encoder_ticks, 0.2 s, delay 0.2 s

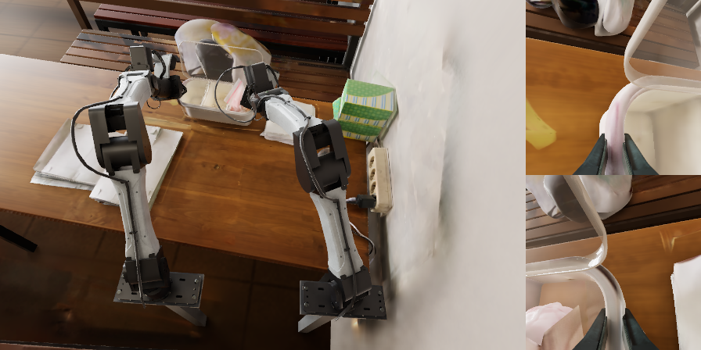R joints 27 138 114 -20 11 36, 584 28 87, 72 15 -68, -10 -94 -32, 11. L joints 12 136 113 -26 28 0, 607 276 84, 66 -34 -68, -12 -93 35, 11. Camera -148 -18 823, 52 1 -86, 6 -100 3
2351,3615,3349,1816,2173,2456,11,2183,3601,3332,1751,2363,2049,11

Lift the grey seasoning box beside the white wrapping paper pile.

2351,3626,3322,1850,2165,2464,0,2183,3612,3299,1791,2360,2053,0
